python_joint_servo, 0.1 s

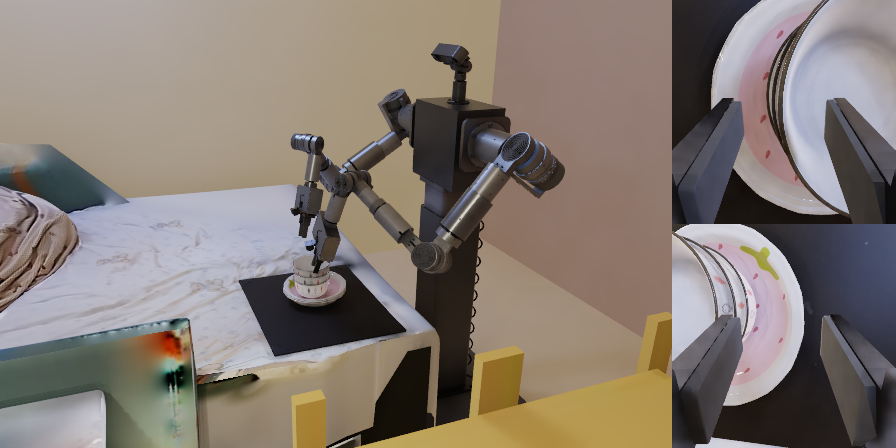R joints 150 -93 -115 -81 29 117 38, 501 -101 197, 24 18 -95, 0 -98 -19, 30. L joints -126 -96 146 -96 -25 100 -56, 515 72 152, 21 -26 -94, -18 -96 22, 30. Camera 1038 1674 905, -32 -88 -34, -94 35 0
right.servo_j([2.615, -1.622, -2.004, -1.412, 0.503, 2.046, 0.663])
right.gripper.move(0.030)
left.servo_j([-2.200, -1.672, 2.542, -1.673, -0.432, 1.745, -0.984])
left.gripper.move(0.030)

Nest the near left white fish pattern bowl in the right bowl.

right.servo_j([2.608, -1.622, -2.009, -1.418, 0.499, 2.044, 0.666])
right.gripper.move(0.031)
left.servo_j([-2.217, -1.663, 2.527, -1.694, -0.448, 1.772, -0.984])
